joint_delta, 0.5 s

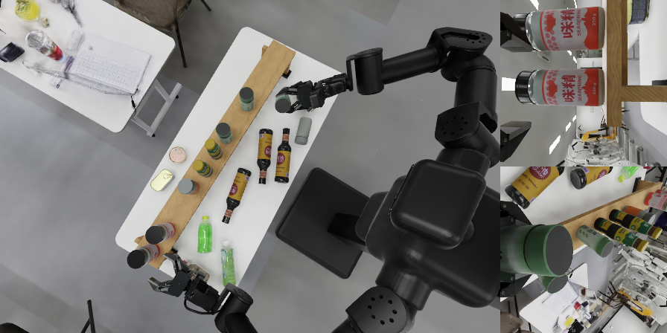R joints -24 -74 43 -125 -32 23 6, 482 -201 252, 70 52 -50, 72 -47 51, 50. L joints -48 72 -98 -74 -90 51 -4, 559 525 234, 100 1 0, -1 100 0, 86. Camera 397 176 1124, 7 -12 -99, -86 -51 0

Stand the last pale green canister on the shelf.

R511700490506424640264481 L500500500500500500500499
